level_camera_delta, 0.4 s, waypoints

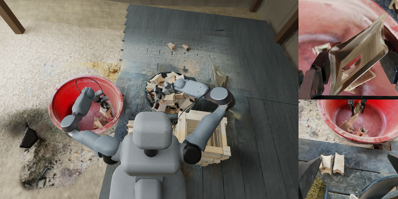R 21 1150 684, -77 64 0, -5 -6 100, 95. L -376 1387 727, 32 94 10, 43 -5 -90, 60. Camera 1618, 2 86 50, 100 -2 0

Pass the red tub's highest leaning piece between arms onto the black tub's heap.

R500500500500500500500 L556398497511513475476
